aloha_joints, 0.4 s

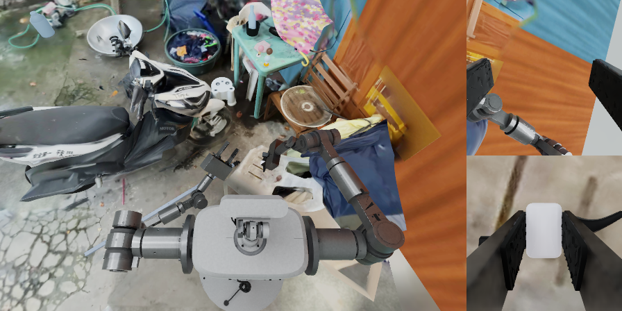R joints -10 107 -87 -53 -143 21 -95, 563 -137 477, 8 34 -94, 97 -24 0, 25. L joints -90 -81 149 -94 -37 -33 -83, 523 60 733, 70 -59 40, 3 58 81, 77. Camera -120 39 1843, 47 1 -88, 1 -100 -1
[-1.567, -1.406, 2.592, -1.634, -0.638, -0.580, -1.450, 0.81, -0.181, 1.864, -1.526, -0.922, -2.499, 0.365, -1.654, 0.26]

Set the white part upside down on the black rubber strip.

[-1.567, -1.406, 2.592, -1.634, -0.638, -0.580, -1.450, 0.81, -0.180, 1.864, -1.525, -0.924, -2.499, 0.363, -1.655, 0.53]
